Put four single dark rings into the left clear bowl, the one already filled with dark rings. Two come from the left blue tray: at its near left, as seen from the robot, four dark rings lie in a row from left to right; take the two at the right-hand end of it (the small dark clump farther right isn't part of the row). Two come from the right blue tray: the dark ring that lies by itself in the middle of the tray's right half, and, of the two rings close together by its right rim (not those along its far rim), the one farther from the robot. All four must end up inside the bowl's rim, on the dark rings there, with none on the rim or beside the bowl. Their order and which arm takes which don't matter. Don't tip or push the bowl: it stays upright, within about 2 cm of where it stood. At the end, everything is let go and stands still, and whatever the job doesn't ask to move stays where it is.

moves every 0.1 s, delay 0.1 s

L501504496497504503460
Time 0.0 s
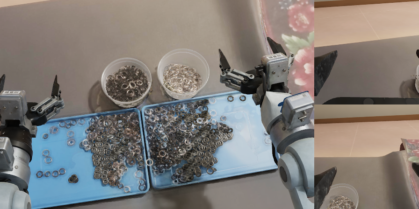C567 R541703370474525593596501527102e583698213 L436707354500528596600501500102e437698192

L501508492494508506460
L500511487491513509460e449485495
L500513484490516511460e439479496
L501515482488518514462
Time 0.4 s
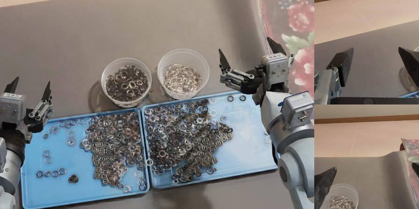C567 R541703370474525593596501527102e583698213 L437711351510537592598509485056e426694192

L504518481487519513474
L502516483488519513488
L501516483488519514500
L500517482487519514500
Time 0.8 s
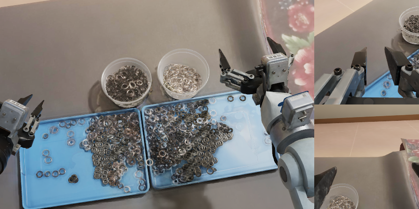C567 R541703370474525593596501527102e583698213 L438718343525556579587522457024e404683195

L501517482487519513500
L500517483488519513500e456462528
L500518482488519514500e461462531
L500518482487519514500
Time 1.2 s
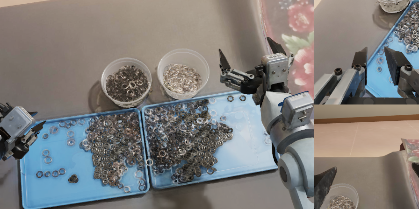C567 R541703370474525593596501527102e583698213 L438724335532574560567527431024e386670204

L501518483487519513500
L500518484487519513500
L500518484488519513500
L501517486488519513500
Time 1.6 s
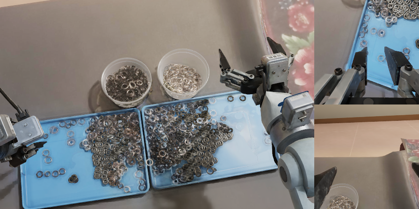C567 R541703370474525593596501527102e583698213 L439733326529590533536522409024e379660220

L501518486488518513500
L502519488488519513500
L502521488487519513500
L501521491488517512500
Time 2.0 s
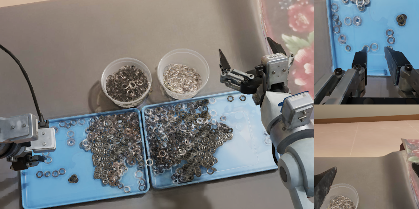C567 R541703370474525593596501527102e583698213 L438741320516598510506509401024e380660235

L501522492489516511500
L501519494494509506500e503495523
L502516495498502501500e498491509
L496509496
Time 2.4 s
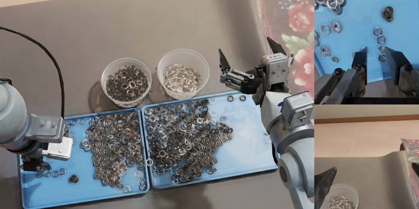C567 R541703370474525593596501527102e583698213 L440748317508600500492501400024e383660245

L497504498
hold
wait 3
L502503500
L505505499
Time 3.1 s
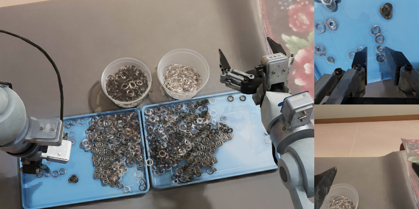C567 R541703370474525593596501527102e583698213 L439749317507600500492500400024e382659245

L510509498
L512511497e503500508
L511512497e502499508
L507510499
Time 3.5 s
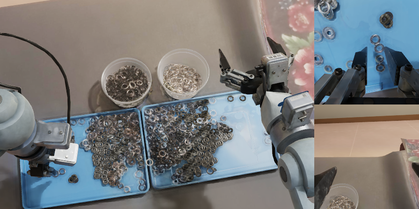C567 R541703370474525593596501527102e583698213 L442752316508600500493500400024e383660246

L504509500
L502509499
L501509499
L502509499
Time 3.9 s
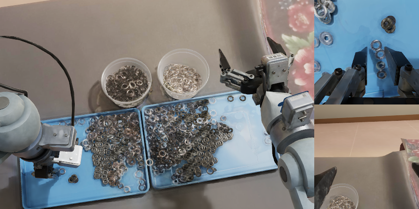C567 R541703370474525593596501527102e583698213 L443756316507600500493500400024e384660247

L501507499e500497504
L500506499e499496504
L499505498
L499505498
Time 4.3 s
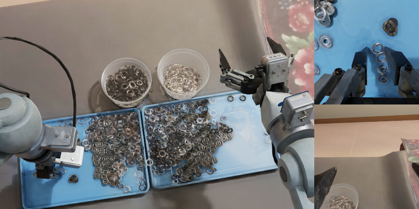C567 R541703370474525593596501527102e583698213 L444757316508600500493501400024e384660248

L499505498
L499505498
L499505498
L499505498
L499505498
L499505498
L499505498500501501485
L499505498500500501485
L499505498500500501490
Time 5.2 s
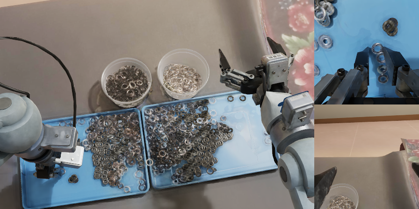C567 R541703370474525593596501527102e583698213 L444757316508600500492501400016e384660248

L499504497
L499503497
L500503498
R499504498499495496460 L500496498
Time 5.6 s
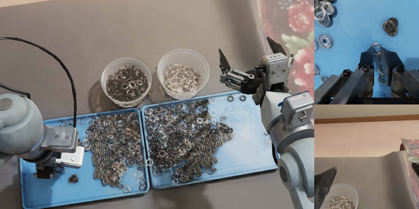C567 R541703370474525593596501527102e585697213 L444757316507600500493501400012e384660248

R499508496498491492460 L500489499
R501514495497486488460 L505477505500500499500
R500516494497483486460 L509468513501500497500
R502518494497481483460e555474527 L519465528503500495500
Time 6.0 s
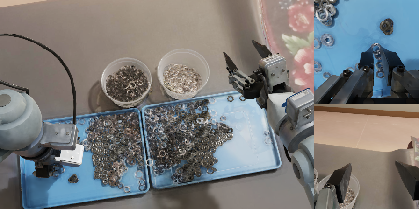C567 R539707368463532587590491542058e595693216 L445752316508600499493500400012e384658250

R501519493496479482471e554470532 L525466539503499493500
R500521492496478482485 L533473548503499492500e514496534
R500521493496479482495 L532479552503498493500e518495537
R500521493496479482500 L532486554503498493500
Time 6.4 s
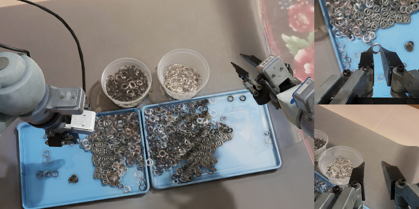C567 R539715364447550569566473570023e616681230 L458739334519598503495504400012e389658261

R499520493496479482500 L534490553503498492500
R500520493496479482500 L531494550502498495500
R500519493496479482500 L529495548501499497500e531495538
R500519494496479482500 L525500540e528492534
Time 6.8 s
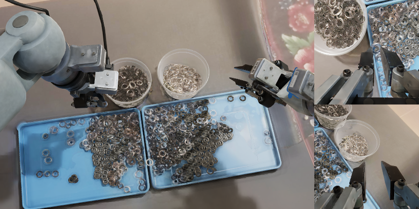C567 R538723360444566550538466586023e624672243 L471736351527596506496507400012e399658272

R499519494496479482500 L517505533
R500519494496479482500 L512508522
R500518494496478483500 L509507517
R500518494496478483500 L503504509
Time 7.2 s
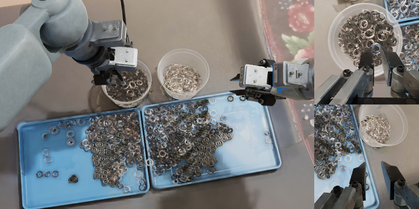C567 R538731356451582529501467595023e625667259 L479738362527596506496507400012e409657282

R499518494497479483500 L501502503
R499518494497479483500 Le497492503
R500519493496479482500 Le496491503
R500519494496479482500 L497500501
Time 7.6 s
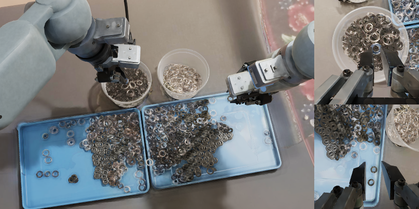C567 R539739353467594511465477591023e618665273 L480738363527596506497507400012e411656284

R500519494496479483500e478486539
R501519494496480483500e478483537
R505519494496480483500
R502517494497488490500
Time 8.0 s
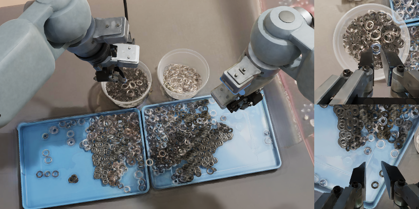C567 R539746350489599498436495577023e610661287 L479738364527596506496507400012e410655284

R502516494499497496500e497491509 Le497492502
R504510497e504490504 Le497493502
R504504499 L498500500
hold
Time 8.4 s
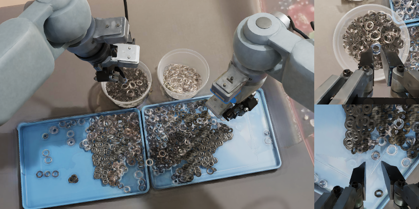C567 R539751348496600495431500572023e607659291 L479738364527596506496507400012e410653285

hold
hold
hold
hold
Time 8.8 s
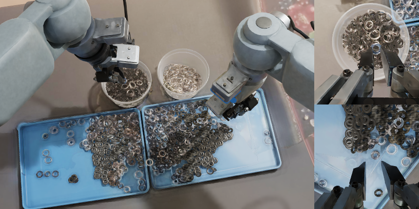C567 R539751348496600495431500572023e607659291 L479739364527596506497507400012e410653285

hold
R498501500 L500503500
R496503499 L499507500
R494506498 L499511500
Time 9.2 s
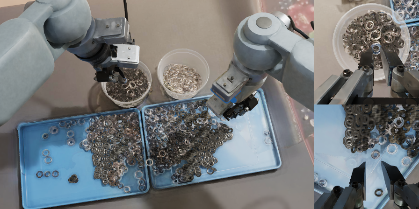C567 R539752348496600495431500573023e607659291 L479739364527596506497508400012e410653285

R493507498e498491508 L499514499
R496508498e499488509 L501513498
R501507501 L500512498
R502507501 L500509499
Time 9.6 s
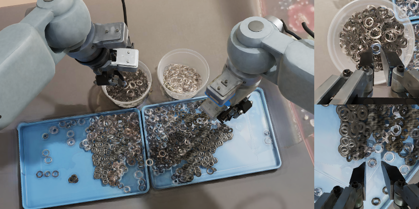C567 R537754348495600496431500572023e606657294 L479743364527596506497507400012e410655285

R500506499 L501507500
R499506499e500493505 L501504500
R500506499e500491506 L501503499
R501503500 L500502499
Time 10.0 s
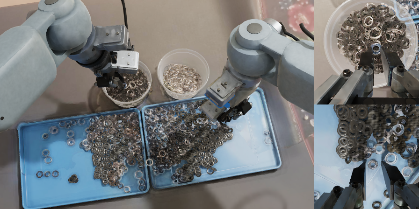C567 R537756348495600495431500573023e606656294 L479745364527596506497507400012e411655284

R502503500
R502503500
R502503499
R502503499
R502503499
R502503499
R502503499
R502503499500500500485 L501500500500500500512
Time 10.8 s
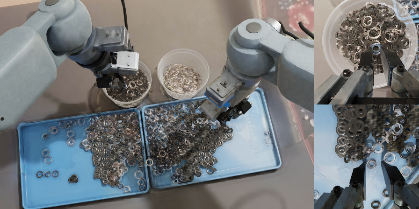C567 R537756348495600496431500572023e606655295 L479745363527596506497507400012e411656284

R501503499500500500485 L501500500500500500512
R501503499500500500489 L501500500500500500509
R500501498
R500501498
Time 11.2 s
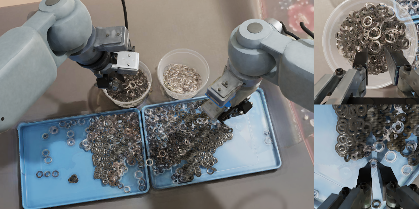C567 R537756348495600496431500573010e606655295 L479745363527596506497507400022e411656284

R500501498
R500501498
R499492498 L498492498
R498484499 L497484497
R489469504499505502500 L490477488
